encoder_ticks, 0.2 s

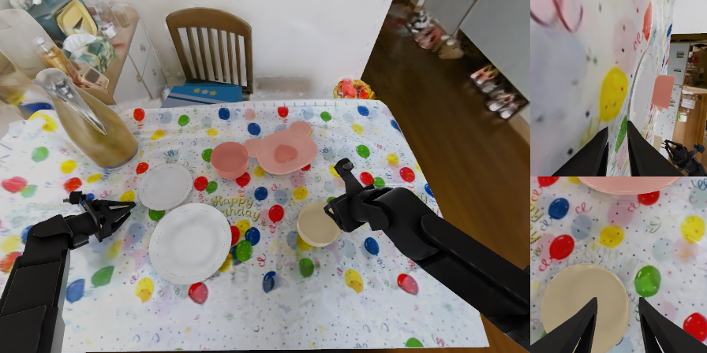R joints -7 36 44 -110 -36 -16 57, 444 -144 83, 39 31 -86, 50 -86 -8, 41. L joints -2 -24 20 61 87 -13 -67, 466 384 16, 63 -62 -47, 32 -34 88, 17. Torso joints 40. Base. Camera 219 23 605, 51 0 -86, 1 -100 0
1966,2462,2547,799,1636,1864,2696,41,2020,1781,2279,2742,3035,1902,1288,17,40,0,0,2048

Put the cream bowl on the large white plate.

1966,2462,2547,799,1636,1864,2696,42,2018,1781,2276,2741,3035,1905,1284,19,40,0,0,2048
